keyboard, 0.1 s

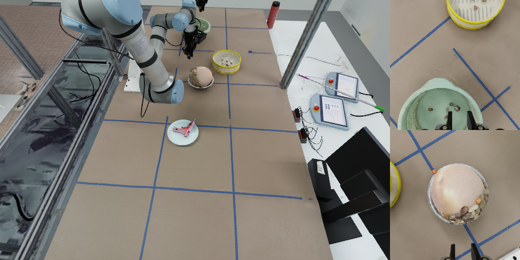R -32 784 1151, 0 100 0, -56 0 -83, 27. L 51 703 1621, 0 100 -1, -70 0 -72, 25. Camera 995, 0 82 58, 100 0 0

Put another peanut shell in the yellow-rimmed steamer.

L> a2 f25 w7
